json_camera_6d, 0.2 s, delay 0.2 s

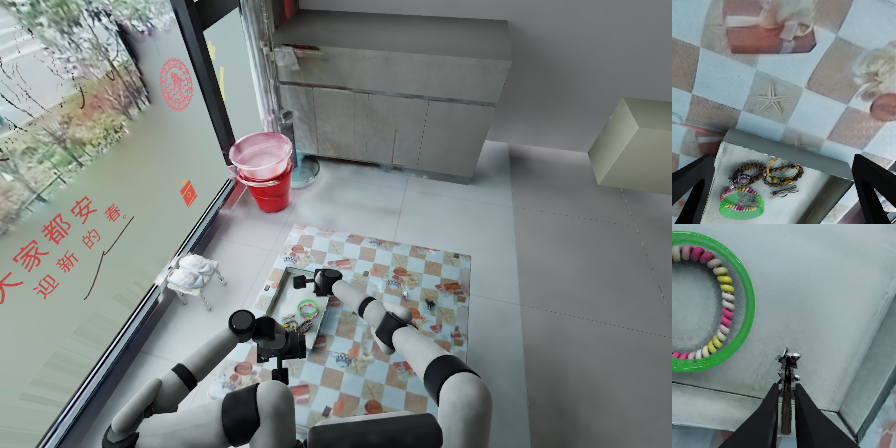R -53 250 1266, -15 51 85, -7 -86 51, 11. L -154 391 1003, 0 66 75, -99 8 -7, 89. Camera 1148, -3 -67 -74
{"right": {"position": [-0.053, 0.250, 1.266], "rotation": [-0.987, -0.019, -0.162, -0.067, -0.860, 0.506], "gripper": 0.011}, "left": {"position": [-0.154, 0.391, 1.003], "rotation": [0.107, 0.749, -0.654, -0.994, 0.078, -0.073], "gripper": 0.089}}

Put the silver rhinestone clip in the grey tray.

{"right": {"position": [-0.059, 0.262, 1.278], "rotation": [-0.985, -0.015, -0.173, -0.074, -0.863, 0.500], "gripper": 0.024}, "left": {"position": [-0.154, 0.391, 1.003], "rotation": [0.107, 0.749, -0.654, -0.994, 0.078, -0.073], "gripper": 0.089}}
